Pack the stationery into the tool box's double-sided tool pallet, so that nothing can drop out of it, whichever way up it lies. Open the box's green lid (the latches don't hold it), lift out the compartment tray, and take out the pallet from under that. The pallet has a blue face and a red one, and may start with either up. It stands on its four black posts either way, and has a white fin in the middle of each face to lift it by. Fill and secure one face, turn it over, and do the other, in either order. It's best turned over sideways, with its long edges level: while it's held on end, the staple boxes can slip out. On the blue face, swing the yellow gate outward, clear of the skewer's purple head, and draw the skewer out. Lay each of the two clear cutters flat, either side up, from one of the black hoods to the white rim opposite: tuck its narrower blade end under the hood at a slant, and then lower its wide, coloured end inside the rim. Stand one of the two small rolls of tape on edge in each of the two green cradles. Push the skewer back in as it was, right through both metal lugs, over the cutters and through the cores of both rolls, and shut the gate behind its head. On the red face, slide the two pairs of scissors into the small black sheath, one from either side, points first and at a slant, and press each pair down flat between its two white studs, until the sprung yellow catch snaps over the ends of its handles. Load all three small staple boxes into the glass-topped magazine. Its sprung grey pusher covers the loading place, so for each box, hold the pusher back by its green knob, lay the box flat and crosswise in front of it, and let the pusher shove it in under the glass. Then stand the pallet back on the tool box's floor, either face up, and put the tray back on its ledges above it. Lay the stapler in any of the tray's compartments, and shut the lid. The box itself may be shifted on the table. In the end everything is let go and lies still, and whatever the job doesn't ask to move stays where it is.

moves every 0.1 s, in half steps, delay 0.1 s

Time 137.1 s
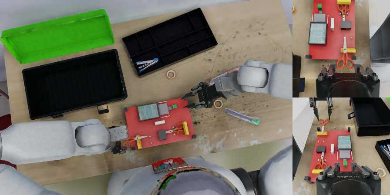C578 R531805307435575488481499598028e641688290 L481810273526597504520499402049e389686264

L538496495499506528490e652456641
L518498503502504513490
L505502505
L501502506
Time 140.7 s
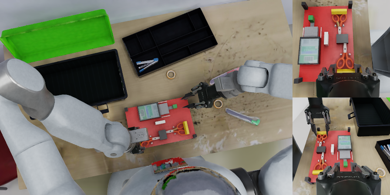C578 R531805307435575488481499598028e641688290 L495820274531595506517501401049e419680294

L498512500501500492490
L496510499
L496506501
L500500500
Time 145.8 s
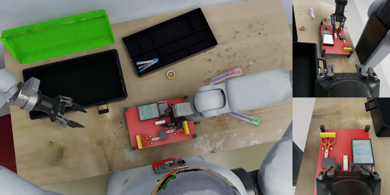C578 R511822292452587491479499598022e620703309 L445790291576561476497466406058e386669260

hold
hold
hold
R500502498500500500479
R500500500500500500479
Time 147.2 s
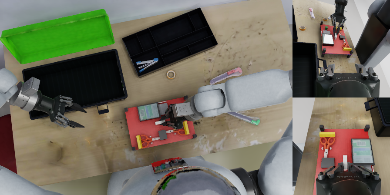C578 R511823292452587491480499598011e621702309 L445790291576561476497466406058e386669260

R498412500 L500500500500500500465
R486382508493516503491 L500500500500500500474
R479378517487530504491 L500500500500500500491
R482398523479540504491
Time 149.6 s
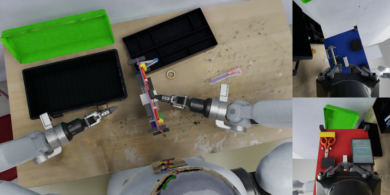C578 R503784312404510525511599503011e638713285 L474785302587503549515404478023e382701245

R493492505497512518491e491538482 L556496514474470475500e507542483
R495490505498506510491 L541498509481480482500e505534483
R493488503 L530496505486486487500
R495486505 L515496505495494495500
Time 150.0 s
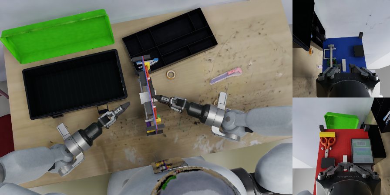C578 R502785312405503532503600499011e636719283 L483785304577500564504400496023e383708243

R495484505 L511498496
R495484505
R495484505
R495484505
R495484503
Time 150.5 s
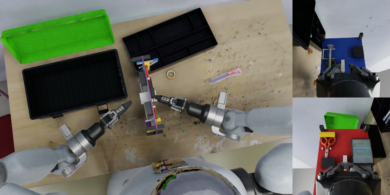C578 R502785312405503532503600499011e636719283 L484785305575500566501400498023e383709243

R497488504
R499492504
R499494504
R499494504
R499494504 L506500501
R499494504 L510500502
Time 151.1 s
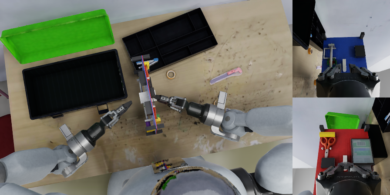C578 R502785312405502532502600499011e636719283 L485785305575500566502400498023e383709243

R499494504 L511498504498500498500
R500496502 L508498503
L508498501
L510498502
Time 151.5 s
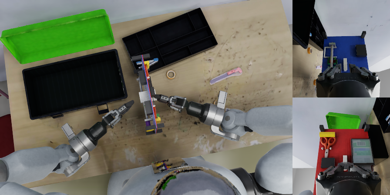C578 R502784313405502532502600500011e636719283 L486785305575500566501400499023e384710244

L511498504498500500500
L509498504
L508496503
L509496506
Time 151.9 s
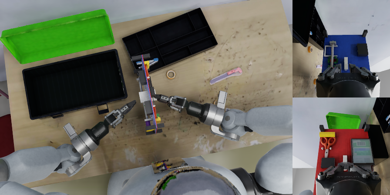C578 R502784313405501532502600500011e636719283 L488785305575501566501400500023e384710244

L511496506498500498500
L509496504
L508496503
L509498506
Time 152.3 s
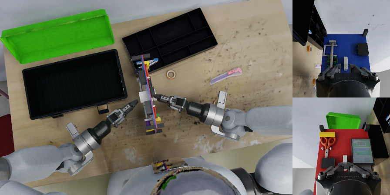C578 R502784313405501532502600500011e636719283 L490785306575501566501400500023e385711245

L511498506
L507498505
L507498505
L509498506
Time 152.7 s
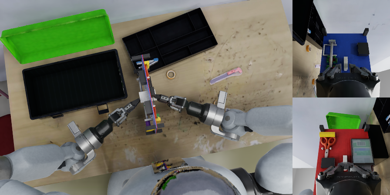C578 R502784313405501532502600500011e636719283 L491785307575501566501400500023e385711246

L511498506e501506494
L508498503e499504492
L506498503
L508498503
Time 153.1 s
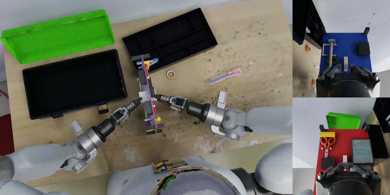C578 R502784313405501532502600500011e636719283 L493785308575501566501400500023e386712246

L511498504
L508498503
L505498505
L507498505
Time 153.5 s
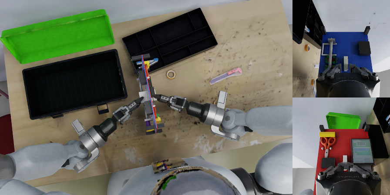C578 R502784313405501532502600500011e636719283 L495785308575501566500400500023e386713247

L511498506
L508498503
L504498503
hold
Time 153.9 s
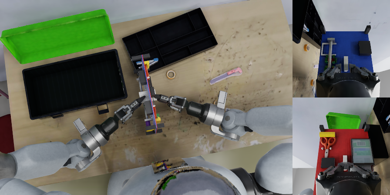C578 R502784313405501532502600500011e636719283 L496785309575501566500400500023e387713247

hold
hold
L500500500500500500477
L500500500500500500477
L500500500500500500486
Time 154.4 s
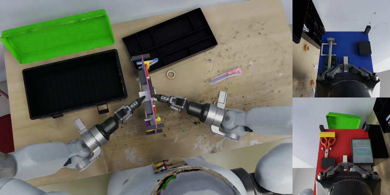C578 R502784313405502532502600500011e636719283 L496785309575500566500400500012e387713247

L500502500500500500490
L500500500500500500490
L500500500500500500489
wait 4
R500504500500500500514
R500508500500500500511
R500512500500500500509
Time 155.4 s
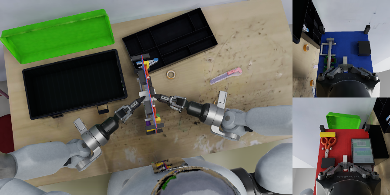C578 R502784313405501532501600500016e635720283 L496785310575501566500400500011e387713247

R500520498
R505520497 L500496498
R507518497 L500496498
R515516497 L500496500
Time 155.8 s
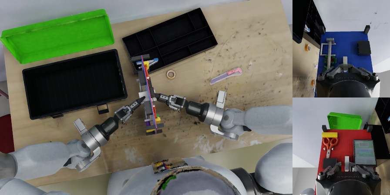C578 R501784313405499532500600501021e635720283 L496785309575501566501400501011e387714247

R521516496 L502496500
R527516495 L500496502
R528518493 L500496502
R532518493
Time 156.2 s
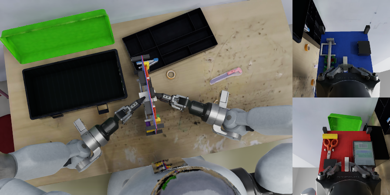C578 R504783313405499532499600502021e636719282 L496785309575501566500400501011e387714247

R536518492
R570518486
R601520479
R618526474497502493500e544460449
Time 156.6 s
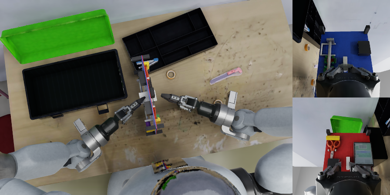C578 R514782312405498531498600502021e640715279 L496785309575501566501400501011e387713247

R615524470497502493500e540462448
R604526478501498492500 L503494494501516518490
R594526488508492489500 L506490489501530539490
R567526500526484480500 L504480491502534543490e465410482
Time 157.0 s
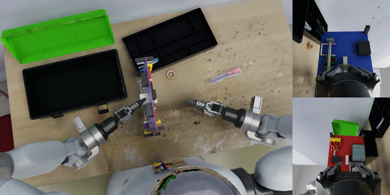C578 R534783307404498529500600504021e646707272 L496786308580509560511401501011e385709247

R548524506537476474500 L511478484501536541490e472424477
R536518515541474475500 L509482481503538541490
R535518520543474473500 L510478488505538541490
R535520522545474474500 L511488482511538539490
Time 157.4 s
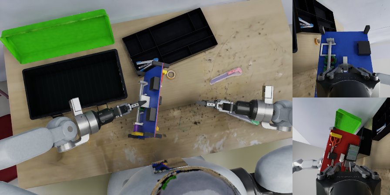C578 R541786306401507511510594531021e648702272 L497784305586536537541409493011e380693245

R534516526545474476500e507484493 L512490478518540536490
R534518526543474475500e508486491 L512498476518540534490
R536516527543476475500 L512498478518540534490e506480521
R534516524543476475500 L512502478520542534490e511484528
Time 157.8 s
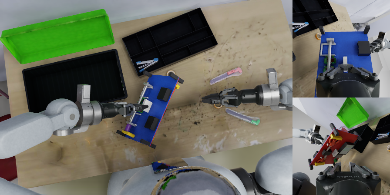C578 R547788309403522494513577563021e649699271 L499783301581556518558425468011e381684250

R532512528545476478500 L513498482520542534490
R530512524545474478500 L515500482523540532490
R530512524543474477500 L514506480525540529490
R530508526543476477500 L511516472530542524490
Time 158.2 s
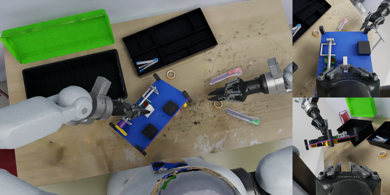C578 R553791311410541484508551586021e650695271 L501784297568573506560448440011e384680258

R528508525545476478500 L512524468533542520490
R526508523544474479500 L510528467533540520490
R524506523544474479500 L514528470533542518490
R523506520540478483500 L511534472531542518490
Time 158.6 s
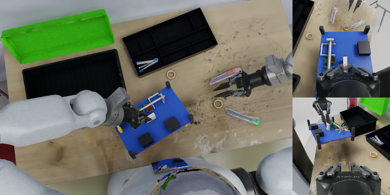C578 R559793315422560482494521598021e651691269 L502790291557582505544475414011e389678266

R519502518533480486500 L509540473531538518490e543492556
R516504513523488488500 L506570477524528512490e542522550
R510502512516494493500 L506594477515518505490
R507504505507498497500 L499598486508508503490
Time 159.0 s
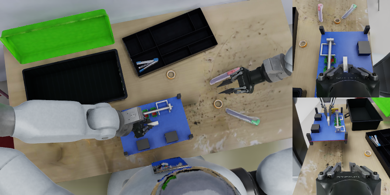C578 R562794317430570486481501598021e652688267 L505801286550586509522497403011e397679276

R503504505 L497586495506504501490
R503504505 L501564504
R503504505 L497552504
R503504505 L499532506e501532496
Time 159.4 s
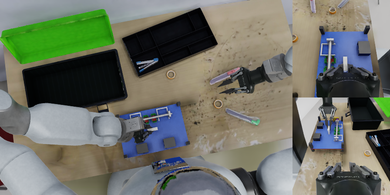C578 R562794317431571486480500598021e652688267 L504816284550586509519500402011e401690280

R504504503 L499522506e497526491
L501510504
L501502506
L501500504
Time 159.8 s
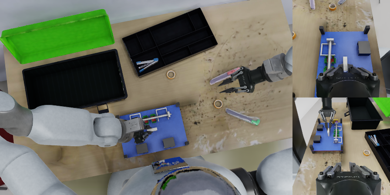C578 R563794318431571487481499598021e652688267 L504820284550586510519500402011e401694279

L501500504
L501500504
L501500504
L501500504
L501500504
L501500504
L502500502
L502504502
L504508503
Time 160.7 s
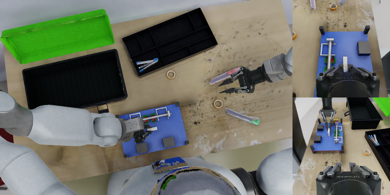C578 R563794318431571487481499598021e652688267 L504820284550586510519500402011e401694279

L504506503
L504506501
L502508502
L500500500
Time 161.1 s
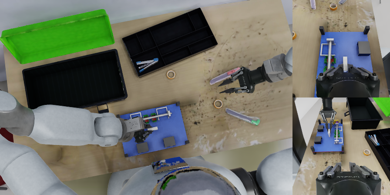C578 R563794318431571487481499598021e652688267 L505821285550586510519500402011e402695279

L500500500
hold
hold
hold
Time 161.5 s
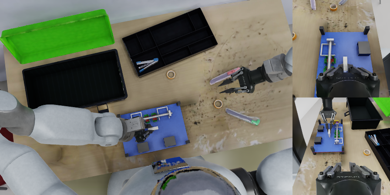C578 R563794318431571487481499598021e652688267 L505821285550586510519500402011e402695280

hold
L498500500500500500514
L498500500500500500513
L498500500500500500510
hold
L476466498
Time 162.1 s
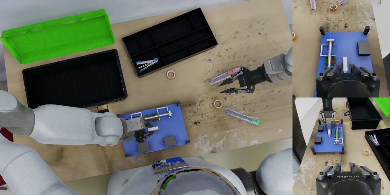C578 R563794318431571487481499598021e652688267 L505821285550586510519500402022e402695280

L456430498
L422446502
L402476501e432458417
L396498502e438474414
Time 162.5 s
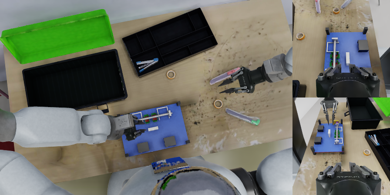C578 R563794318431571487481499598021e652688267 L494811286551585510518501402022e393684271

L409496508
L438498505
L455500504
L480502498
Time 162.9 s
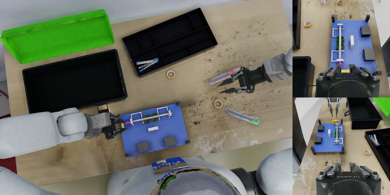C578 R563794318431571487481499598021e652688267 L480810287551586511519501402022e385680259

L490504500
L496502497e497506493
L496502497e497506493
L496504497
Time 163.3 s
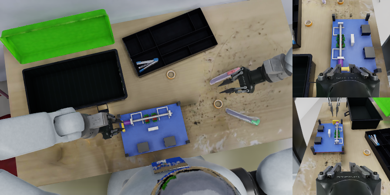C578 R563794318431571487481499598021e652688267 L477810287551586511519501402022e384679257

L498504498
L496504497
L496502499
L496504497
L496504497
L496502499
L496502497
L496504497
L498504500
L498502498
L498502498
L496504497
L496504497
L498502498
L496502497
L496502499
L498504498
L498504498
L498502498
hold
L502516500502500502478
L506530501502500502478
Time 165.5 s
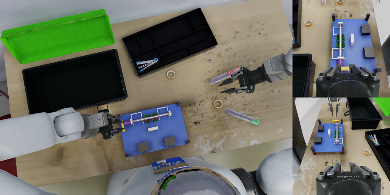C578 R563794318431571487481499598021e652688267 L478810287551586511519501402017e384680257

L507536497500500502487
L506536501
L498530500
L488526500e499520496
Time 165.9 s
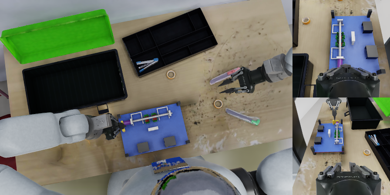C578 R563794318431571487481499598021e652688267 L479816287550586511519502402000e385684260

L476516500e491510482
L470508497
L462508495
L460508495
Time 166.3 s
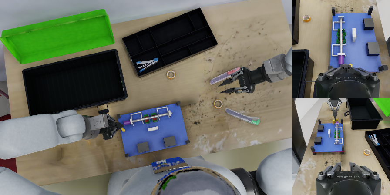C578 R563794318431571487481499598021e652688267 L476818288550586512519502402000e384685258

L467506490
L472504487
L483504481
L492502478
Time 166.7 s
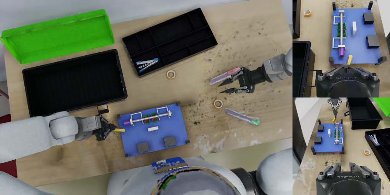C578 R563794318431571487481499598021e652688267 L470819286550586512519502402000e382683254

L499482492e490496476
L503462509e489488472
L517468521
L525488519
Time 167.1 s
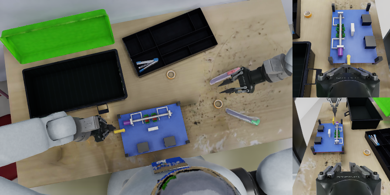C578 R563794318431571487481499598021e652688267 L470814286550586511519502402000e381682251

L523500510
L517502507
L511502506
L507504505
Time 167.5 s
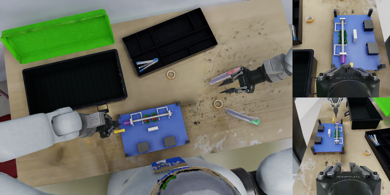C578 R563794318431571487481499598021e652688267 L475813289550586511519502402000e382683254

L505504505
L507504505
L507502505
L508502503
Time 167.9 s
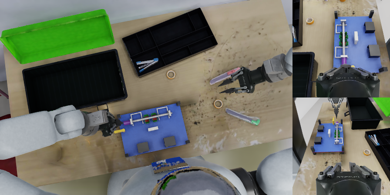C578 R563794318431571487481499598021e652688267 L477813290550586511519502402000e383683256

L504504503
L502504500
L498504500
L496504499
